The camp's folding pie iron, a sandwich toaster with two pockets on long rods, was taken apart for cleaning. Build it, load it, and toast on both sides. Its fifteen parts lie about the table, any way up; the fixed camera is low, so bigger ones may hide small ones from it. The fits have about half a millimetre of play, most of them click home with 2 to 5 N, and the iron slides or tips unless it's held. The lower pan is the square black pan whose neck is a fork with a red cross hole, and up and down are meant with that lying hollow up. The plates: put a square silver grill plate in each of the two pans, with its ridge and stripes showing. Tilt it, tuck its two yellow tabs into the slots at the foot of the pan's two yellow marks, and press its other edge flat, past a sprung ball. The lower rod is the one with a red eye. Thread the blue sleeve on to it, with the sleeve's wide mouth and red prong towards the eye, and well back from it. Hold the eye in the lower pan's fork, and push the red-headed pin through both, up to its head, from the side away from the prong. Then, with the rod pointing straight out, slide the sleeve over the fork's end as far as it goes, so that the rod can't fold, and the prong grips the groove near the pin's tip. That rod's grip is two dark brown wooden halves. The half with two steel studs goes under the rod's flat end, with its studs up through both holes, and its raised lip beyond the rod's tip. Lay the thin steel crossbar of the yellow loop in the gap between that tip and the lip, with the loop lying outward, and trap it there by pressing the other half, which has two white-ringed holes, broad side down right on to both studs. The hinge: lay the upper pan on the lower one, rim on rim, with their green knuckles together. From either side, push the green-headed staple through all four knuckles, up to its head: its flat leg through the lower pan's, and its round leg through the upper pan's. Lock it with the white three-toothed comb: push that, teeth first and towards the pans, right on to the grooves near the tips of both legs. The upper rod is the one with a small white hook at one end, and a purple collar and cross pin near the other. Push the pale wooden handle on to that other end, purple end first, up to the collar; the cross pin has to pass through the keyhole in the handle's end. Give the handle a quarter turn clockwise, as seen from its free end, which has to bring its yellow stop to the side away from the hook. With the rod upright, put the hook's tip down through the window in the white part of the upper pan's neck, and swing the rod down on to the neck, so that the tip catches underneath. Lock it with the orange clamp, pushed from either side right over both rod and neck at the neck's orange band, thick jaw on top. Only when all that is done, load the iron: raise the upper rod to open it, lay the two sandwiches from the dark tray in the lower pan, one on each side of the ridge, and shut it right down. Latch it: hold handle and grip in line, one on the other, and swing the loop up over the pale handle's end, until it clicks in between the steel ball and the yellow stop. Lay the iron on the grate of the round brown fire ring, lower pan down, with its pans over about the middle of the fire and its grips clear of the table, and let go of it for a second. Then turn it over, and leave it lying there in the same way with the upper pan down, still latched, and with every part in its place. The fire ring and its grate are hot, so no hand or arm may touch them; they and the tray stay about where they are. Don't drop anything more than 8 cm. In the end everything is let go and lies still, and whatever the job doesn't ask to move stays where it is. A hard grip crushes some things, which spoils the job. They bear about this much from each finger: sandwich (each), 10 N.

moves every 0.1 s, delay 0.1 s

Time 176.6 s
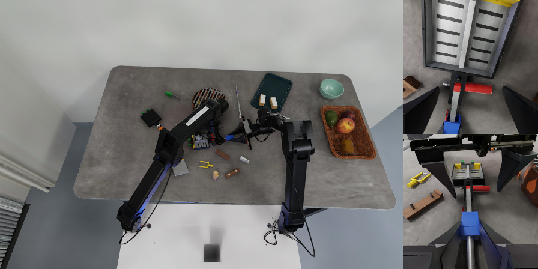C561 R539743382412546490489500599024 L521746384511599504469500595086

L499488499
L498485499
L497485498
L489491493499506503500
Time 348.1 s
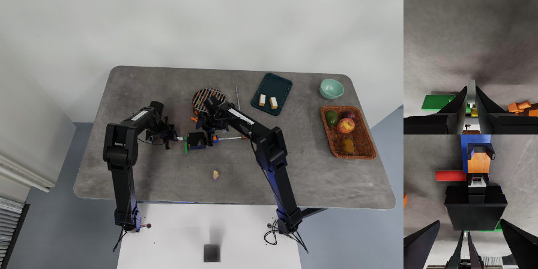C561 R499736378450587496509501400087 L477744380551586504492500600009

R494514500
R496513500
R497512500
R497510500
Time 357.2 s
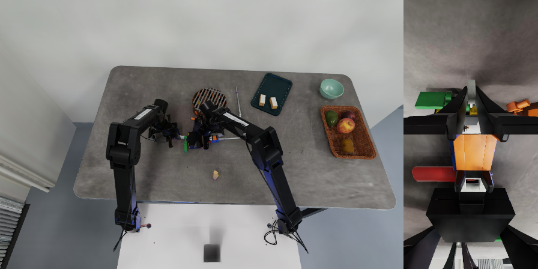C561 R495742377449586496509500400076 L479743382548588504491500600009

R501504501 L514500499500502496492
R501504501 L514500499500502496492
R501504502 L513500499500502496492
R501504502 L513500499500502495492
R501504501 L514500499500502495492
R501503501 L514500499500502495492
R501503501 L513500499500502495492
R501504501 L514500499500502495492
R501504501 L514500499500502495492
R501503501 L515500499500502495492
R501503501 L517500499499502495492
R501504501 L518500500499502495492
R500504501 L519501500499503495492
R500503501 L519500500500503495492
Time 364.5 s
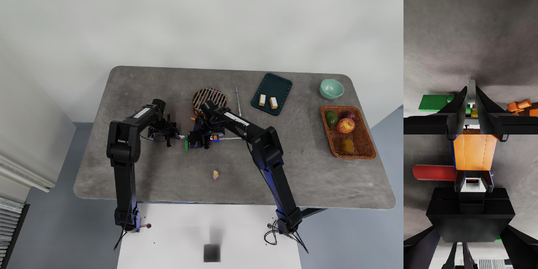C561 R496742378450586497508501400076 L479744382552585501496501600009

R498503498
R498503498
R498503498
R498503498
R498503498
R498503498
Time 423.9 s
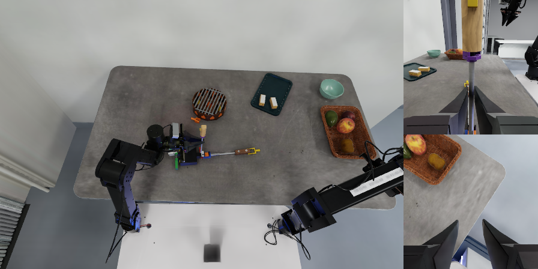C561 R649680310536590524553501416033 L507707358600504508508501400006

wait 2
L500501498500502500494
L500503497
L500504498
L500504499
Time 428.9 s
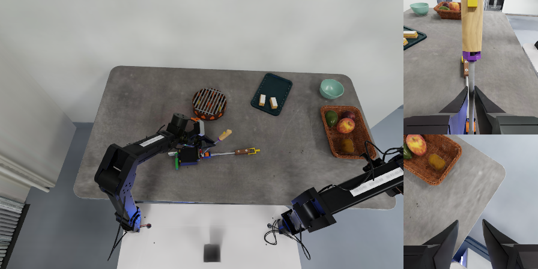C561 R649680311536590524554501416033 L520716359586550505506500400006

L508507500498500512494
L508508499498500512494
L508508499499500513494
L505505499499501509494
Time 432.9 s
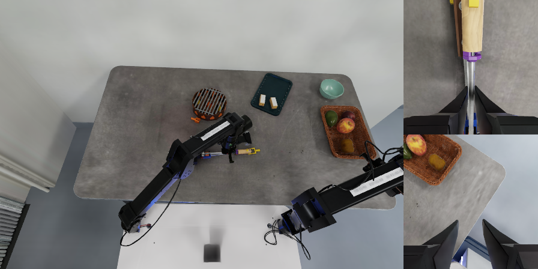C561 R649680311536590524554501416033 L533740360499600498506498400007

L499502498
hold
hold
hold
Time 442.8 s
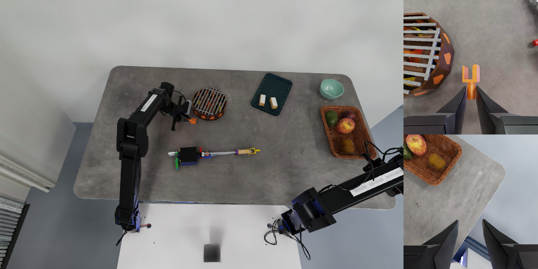C561 R649680311536590524554501416033 L490731400557582507482521404011

L506468485484484494490
L506468485484484494490
L506468485484485495490
L506469484483485495490
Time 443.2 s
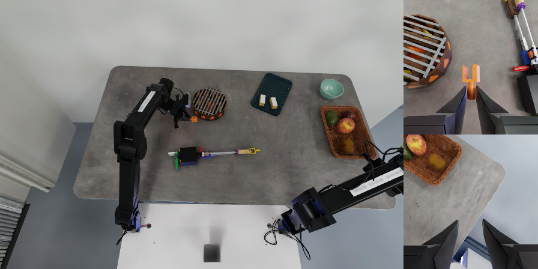C561 R649680311536590524554501416033 L491721394559580503502502400011

L506470483483485495490
L505474483483485495490
L505477484484485496490
L505483484484485496490
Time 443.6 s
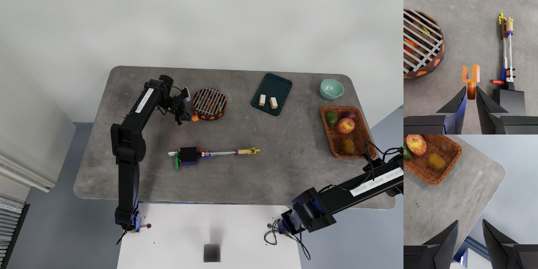C561 R649680311536590524554501416033 L493713388562579498521481404011

L505487485484485496490
L505491485484485496490
L505493486484485496490
L505493487484485497490
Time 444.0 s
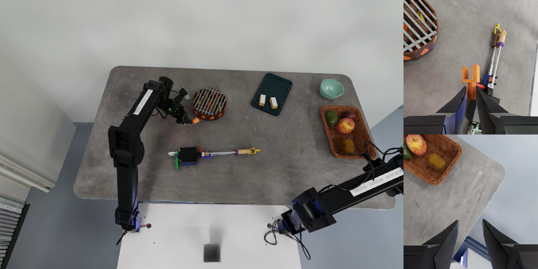C561 R649680311536590524554501416033 L494710382564577493538461416011

L505493488484485497490
L505494487484486497490
L505494487484486497490
L505493487485486497490
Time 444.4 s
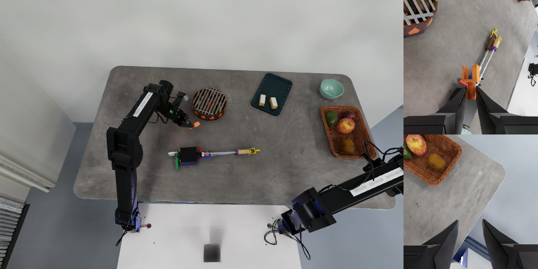C561 R649680311536590524554501416033 L495710377566574489552444435011

L505493487485486498490
L504493487485486498490
L504494488484486498490
L504494488484486498490
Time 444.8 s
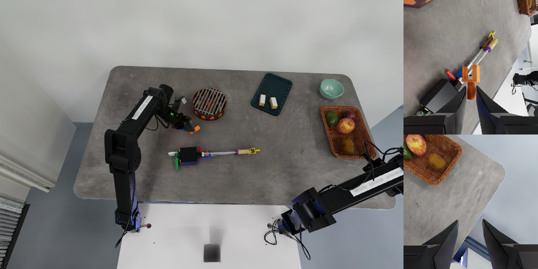C561 R649680311536590524554501416033 L495710371568572485562433459011

L504494488484486498490
L504494487484487499490
L504494487484487499490
L503495486484487500490
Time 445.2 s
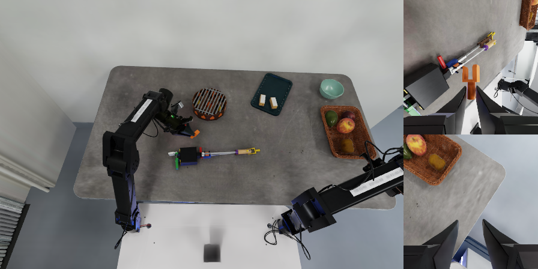C561 R649680311536590524554501416033 L496710365570569481567427486011

L503495487484487500490
L503495488484487500490
L503495487484487500490
L502496487484487500490
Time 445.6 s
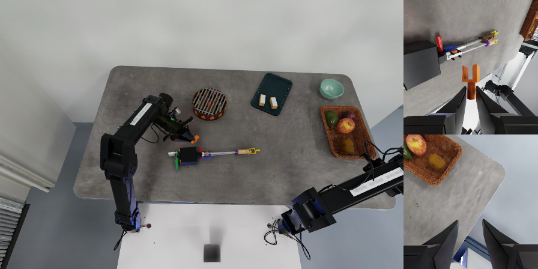C561 R649680311536590524554501416033 L496710359572566478569429514011

L502497487484487500490
L503500488483488500490
L503502489483488501490
L503507490483488501490
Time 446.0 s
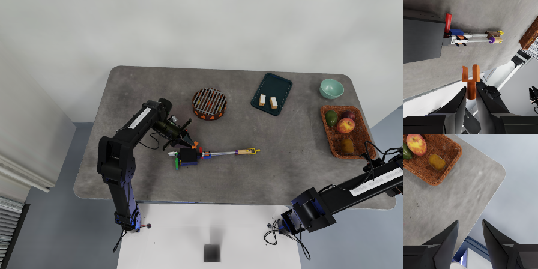C561 R649680311536590524554501416033 L497711353574562475567438541011

L503511490484488501490
L503514490484488501490
L503515490484488502490
L502515490483488502490
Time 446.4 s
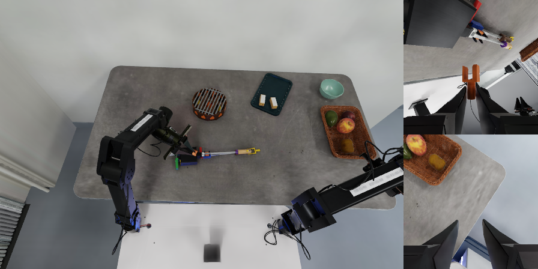C561 R649680311536590524554501416033 L497717348576559472561453564011

L502515490483488502490
L501514489483489502490
L501515487483489502490
L501515487483489502490
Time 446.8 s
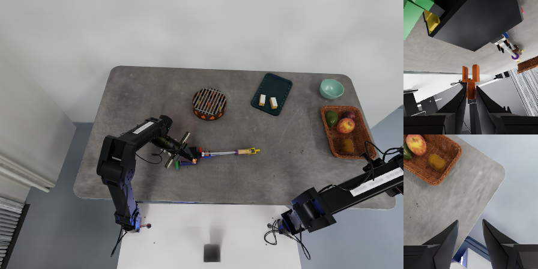C561 R649680311536590524554501416033 L497725343577556470552472581011

L501514489485490502490
L501509493490493502490
L501508495493495501490
L501508496495496500490
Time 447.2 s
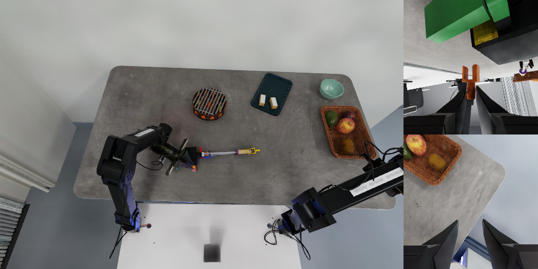C561 R649680311536590524554501416033 L497730338578554468544489589011

L501507497495497500490
L501506498496498500490
L501505498497498500490
L500505498497498500490
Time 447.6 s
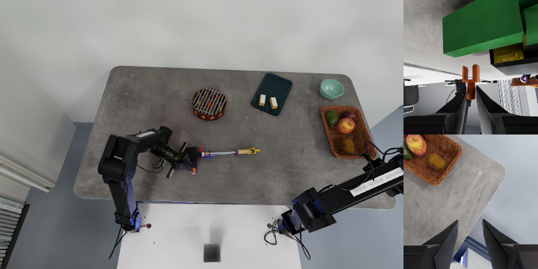C561 R649680311536590524554501416033 L497733336579553468541496591011

L500505498497498499490
L501504499498498499490
hold
L501499502
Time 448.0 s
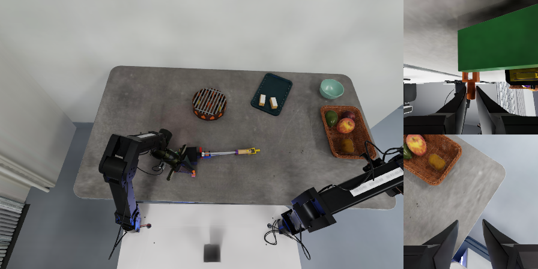C561 R649680311536590524554501416033 L497736335579552467539499592011

L501498501
L500498501
L500498501
L501498501
L500498501
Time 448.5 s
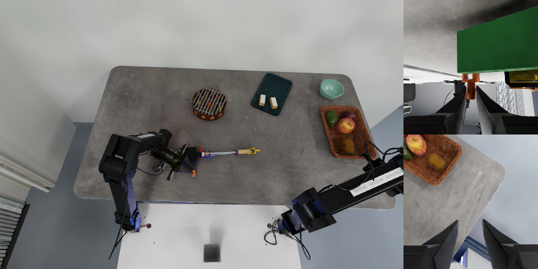C561 R649680311536590524554501416033 L497736335579552468538499592011

hold
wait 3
L500502500499500499490
L500505500499501498490
L501507500
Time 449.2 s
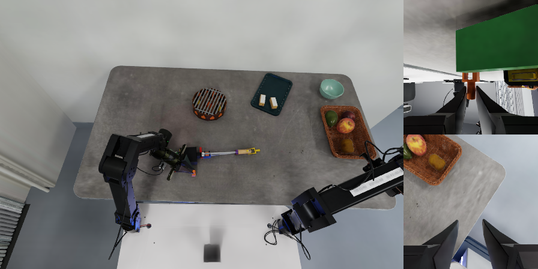C561 R649680311536590524554501416033 L497736335580551468538499593011

L500507500
L500506501
L500505500
L500503500
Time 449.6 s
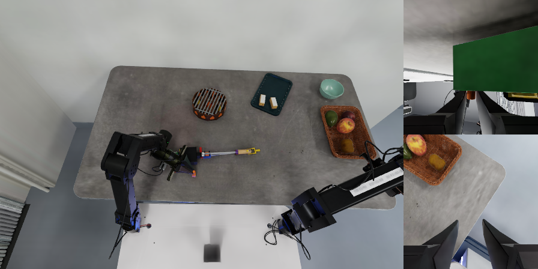C561 R649680311536590524554501416033 L497738335580550467539499592011

hold
hold
hold
hold
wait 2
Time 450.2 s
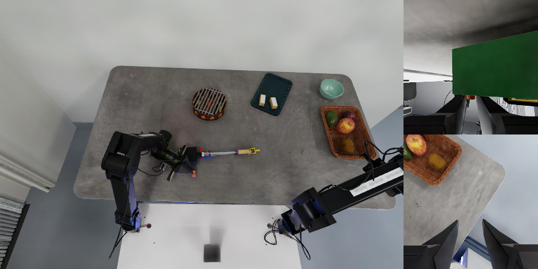C561 R649680311536590524554501416033 L497738336580550467539499592011

hold
L500500500500500500509
hold
L500500500500500500514
L500500500500500500513
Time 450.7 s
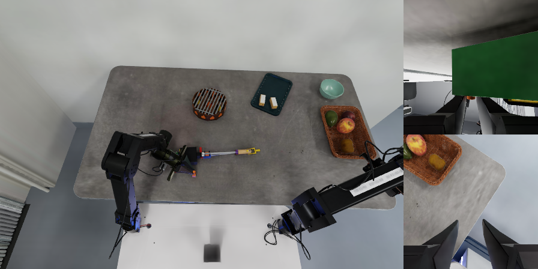C561 R649680311536590524554501416033 L497738336580549467539499592013

L500500500500500500509
hold
hold
hold
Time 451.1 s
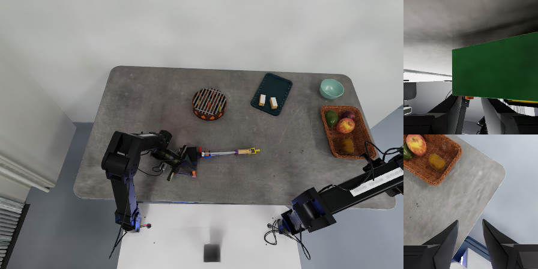C561 R649680311536590524554501416033 L497738335580549467539499592024

hold
L494496503
L488492505
L485490505501502502500
L486490504502504503500
L491492501504508505500
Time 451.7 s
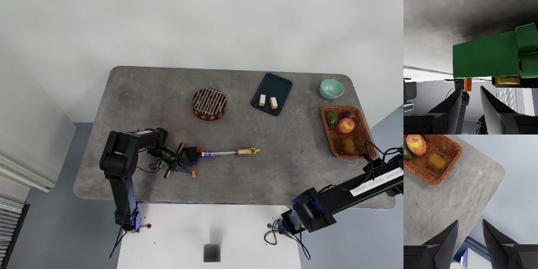C561 R649680311536590524554501416033 L493735338579551467540498592024

L495494499506511506500
L499495497508514508513
L502496496510516509513
L503496495510517509508
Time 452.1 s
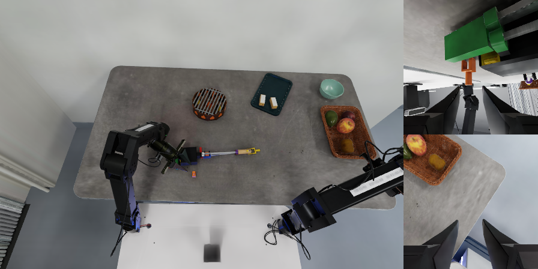C561 R649680311536590524554501416033 L492733339571559462552493585032

L503495496511518509500
L502494496511518509500
L501493496511518509500
L500493496511518509500
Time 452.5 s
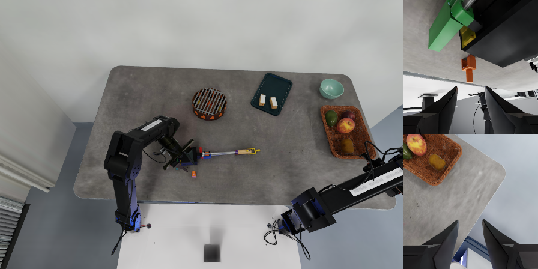C561 R649680311536590524554501416033 L494731338555572457570488570036

L500494497511519508500
L500496497511519508500
L500497498510519508500
L500500498510519508500
